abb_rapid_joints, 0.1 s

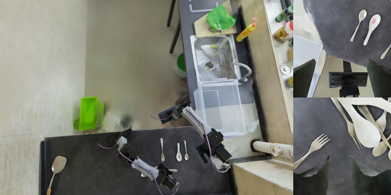R joints 29 109 86 -54 -4 5, 321 -32 76, 17 17 -97, 44 -90 -8, 33. L joints 12 86 110 -87 5 9, 278 280 296, 47 0 -88, 3 -100 1, 87. Camera -5 -1 1348, -16 7 -99, 41 91 0
T_ROB_R: MoveAbsJ [29.2,108.6,86.2,-53.9,-4.1,4.7], vmax, fine, tool0;
T_ROB_R: g_MoveTo 33.4;
T_ROB_L: MoveAbsJ [11.7,85.9,110.0,-86.5,5.4,9.1], vmax, fine, tool0;
T_ROB_L: g_MoveTo 87.0;

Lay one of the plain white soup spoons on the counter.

T_ROB_R: MoveAbsJ [26.1,112.0,93.1,-58.0,-8.7,-12.9], vmax, fine, tool0;
T_ROB_R: g_MoveTo 33.1;
